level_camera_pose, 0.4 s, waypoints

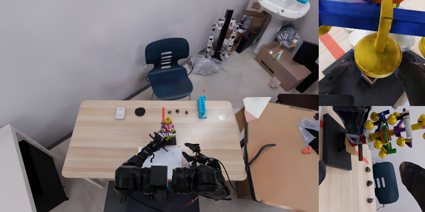R 136 1135 389, -81 9 58, 11 -95 31, 80. L 29 1189 497, 64 32 70, 73 1 -68, 23. Camera 1249, -1 85 53, 100 2 0
R534784347419509558511405531080 L507797374564532570573501432023

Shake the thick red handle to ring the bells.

L508797374564532570573501432042
